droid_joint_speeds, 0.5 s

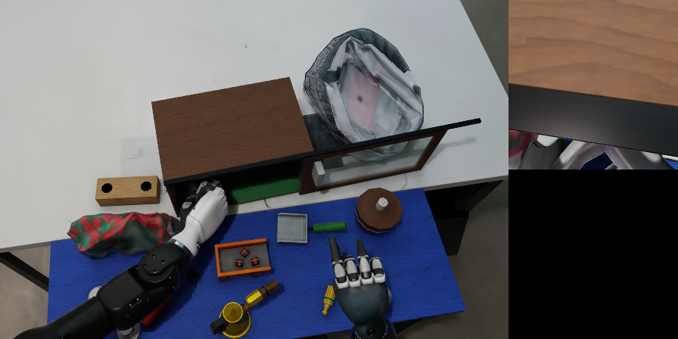R joints -1 -5 13 -11 -100 9 -51, 379 -119 214, 78 62 3, -23 24 94, 32, tips -75 87 152, -81 139 161, -83 101 130, -110 121 131, -97 103 84. L joints -50 32 -67 9 108 4 -13, 568 103 66, 65 19 -73, 25 -97 -3, 12, tips 65 102 153, 68 139 158, 74 111 130, 101 133 132, 88 112 84. Camera 140 38 957, 46 -5 -89, -11 -99 0

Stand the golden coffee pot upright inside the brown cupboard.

[0.00, 0.00, 0.00, 0.00, 0.00, 0.00, 0.00, 0.54, 0.000, 0.000, 0.000, 0.000, 0.000, 0.000, 0.000, 0.000, 0.000, 0.000, 0.000, 0.000, 0.000, 0.000, 0.000, 0.00, 0.00, 0.00, 0.00, -0.01, 0.00, 0.00, 0.59, 0.001, -0.011, 0.003, 0.003, 0.017, 0.005, 0.000, 0.000, 0.000, 0.000, 0.000, 0.000, 0.000, 0.000, 0.000]
